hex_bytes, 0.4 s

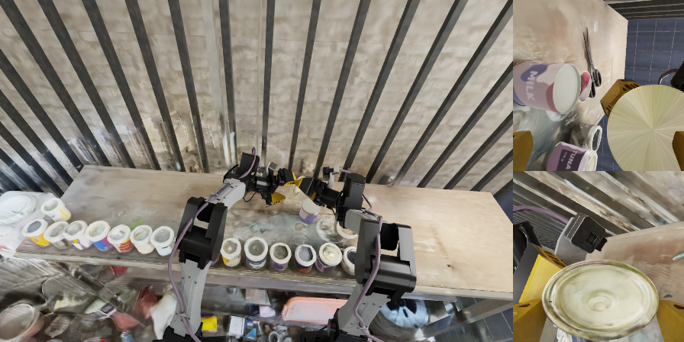R 169 680 558, -79 18 59, 44 84 33, 73. L 123 710 568, 93 35 9, 35 -94 0, 93. Camera 872, 1 73 68, 100 -1 0

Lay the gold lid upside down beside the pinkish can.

80C7A58329787BA6AE56F7EC89C78A8407F84DB009
